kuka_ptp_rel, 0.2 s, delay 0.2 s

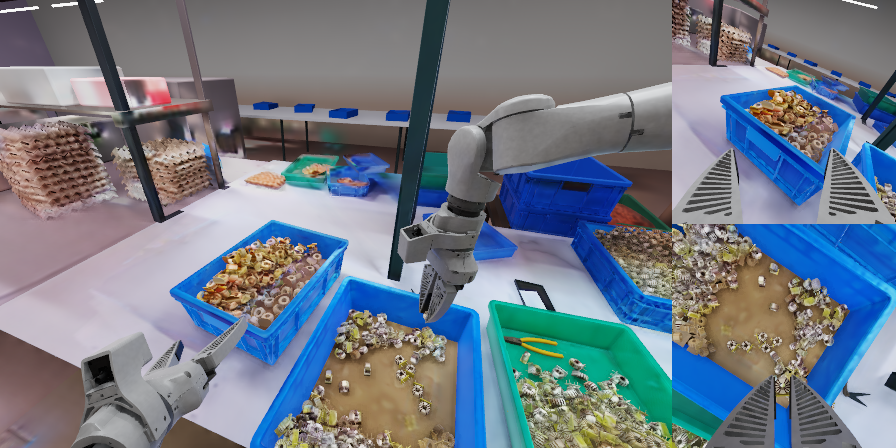R joints 47 -55 -119 -127 34 -51 61, 278 -163 153, -1 7 -100, 98 19 0, 19. L joints 141 -18 -10 -166 -18 31 -11, 212 261 165, 92 0 -38, 13 -94 32, 119. Base. Camera -119 26 594, 87 0 -50, 0 -100 0

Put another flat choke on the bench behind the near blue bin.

R: PTP_REL {A1 -0.18, A2 -0.51, A3 -0.50, A4 3.80, A5 -0.69, A6 1.09, A7 0.84}
R: GRIP(6.3)
